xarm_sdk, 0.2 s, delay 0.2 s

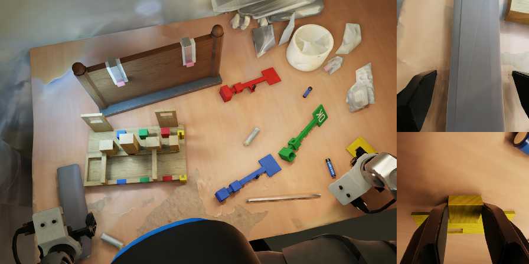R 81 -422 8, 9 -32 -94, 97 26 0, 29. L 236 219 13, 65 -8 -76, -12 -99 0, 73. Camera 90 -14 687, 32 -14 -94, -40 -92 0
right.set_servo_cartesian([81.5, -421.5, 8.4, 179.9, 19.4, 105.1])
right.set_gripper_position(297)
left.set_servo_cartesian([235.7, 218.8, 13.5, -179.8, -40.7, -7.0])
left.set_gripper_position(754)

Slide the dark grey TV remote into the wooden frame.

right.set_servo_cartesian([81.4, -421.4, 8.6, 179.9, 19.3, 105.1])
right.set_gripper_position(0)
left.set_servo_cartesian([237.2, 217.3, 12.6, -179.8, -41.3, -7.4])
left.set_gripper_position(321)
